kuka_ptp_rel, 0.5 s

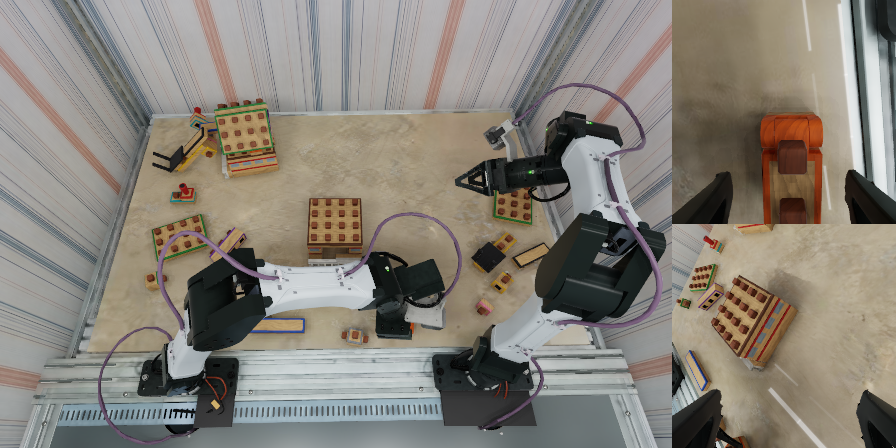R joints -18 98 87 -78 -54 -42, 340 -278 216, 27 76 -59, 50 -63 -59, 69. L joints -76 119 89 -44 6 22, 101 -138 44, -3 -28 -96, -99 13 -1, 59. Camera -113 -6 845, 49 0 -87, -2 -100 -1

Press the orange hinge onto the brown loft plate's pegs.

R: GRIP(69.9)
L: PTP_REL {A1 -0.07, A2 1.33, A3 0.43, A4 -0.07, A5 0.10, A6 -0.13}
L: GRIP(59.5)
